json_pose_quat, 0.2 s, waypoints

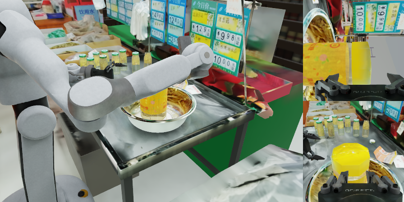R 535 -260 323, 25 83 -50, 96 -29 0, 37. L 461 -18 235, 79 -61 0, 0 0 100, 102. Camera -8 -1005 702, 46 74 -49, 85 -53 0
{"right": {"position": [0.535, -0.260, 0.323], "rotation": [0.301, -0.694, -0.516, -0.402], "gripper": 0.037}, "left": {"position": [0.461, -0.018, 0.235], "rotation": [0.637, 0.634, 0.310, 0.311], "gripper": 0.102}}

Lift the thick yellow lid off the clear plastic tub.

{"right": {"rotation": [0.300, -0.694, -0.516, -0.402], "gripper": 0.036}, "left": {"position": [0.462, -0.019, 0.234], "rotation": [0.636, 0.635, 0.310, 0.310], "gripper": 0.098}}
